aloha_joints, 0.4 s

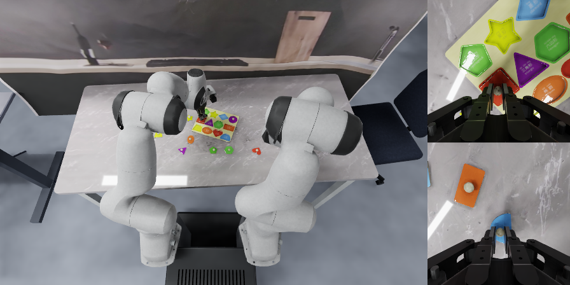R joints -17 9 -7 -156 4 165 -20, 361 -386 27, -1 0 -100, -79 -62 1, 12. L joints -17 32 0 -113 0 145 0, 589 50 33, 0 0 -100, -87 -48 0, 12. Camera -198 -43 1121, 49 2 -87, -1 -100 -2
[-0.291, 0.562, 0.005, -1.970, -0.006, 2.530, 0.001, 0.14, -0.288, 0.165, -0.124, -2.722, 0.067, 2.880, -0.351, 0.14]

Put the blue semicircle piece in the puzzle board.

[-0.289, 0.565, 0.004, -1.974, -0.005, 2.541, 0.016, 0.00, -0.288, 0.165, -0.124, -2.722, 0.067, 2.880, -0.351, 0.00]
